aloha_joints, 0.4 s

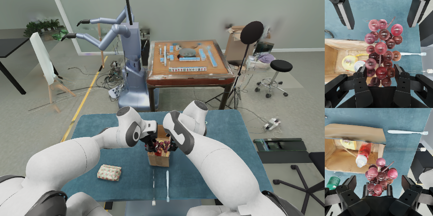R joints 1 -27 14 -148 38 121 36, 375 -54 291, -1 43 -90, -100 -6 -1, 85. L joints -33 -23 9 -151 -23 136 35, 374 23 259, 2 -37 -93, -100 -2 -1, 47. Camera -117 -55 1086, 69 4 -72, 2 -100 -3
[-0.581, -0.407, 0.162, -2.630, -0.398, 2.367, 0.612, 0.55, 0.019, -0.473, 0.247, -2.578, 0.659, 2.114, 0.621, 1.00]

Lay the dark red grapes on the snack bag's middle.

[-0.490, -0.499, 0.239, -2.694, -0.324, 2.286, 0.743, 0.08, -0.075, -0.548, 0.191, -2.515, 0.496, 1.942, 0.632, 1.00]
